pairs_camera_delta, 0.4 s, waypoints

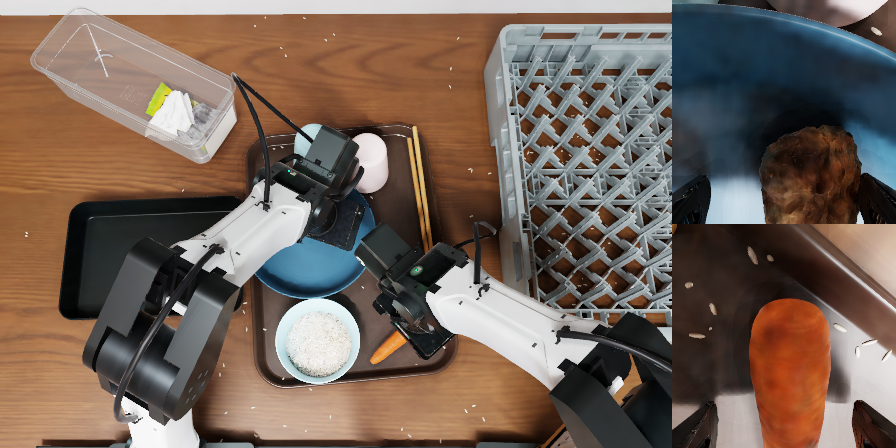R 110 147 864, 2 35 94, 65 70 -28, 61. L -9 -2 912, 18 12 98, 93 29 -21, 64. Camera 889, -1 -33 -94

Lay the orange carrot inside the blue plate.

R: position x=+1 y=+1 z=+0 rotation rx=-0.1 ry=+0.1 rz=+0.0 grip=-40 | L: position x=+0 y=+0 z=+0 rotation rx=+0.0 ry=+0.0 rz=+0.1 grip=-40
